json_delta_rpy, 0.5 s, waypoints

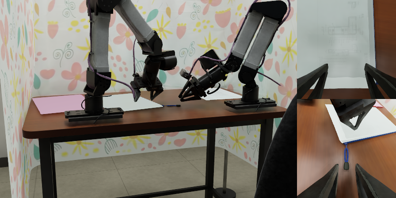R 115 -67 41, 27 78 -57, 96 -19 20, 31. L 159 88 37, 46 9 -88, 17 -99 -1, 69. Camera -1090 428 299, 94 -27 -20, -28 -96 0

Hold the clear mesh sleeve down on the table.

{"right": {"position": {"x": 7.3, "y": 13.1, "z": -24.8}, "rotation": {"roll": 0.4, "pitch": 0.1, "yaw": 0.2}, "grip": 0.33}, "left": {"position": {"x": 0.6, "y": 8.2, "z": -15.8}, "rotation": {"roll": 0.0, "pitch": 0.5, "yaw": 0.5}, "grip": 0.79}}
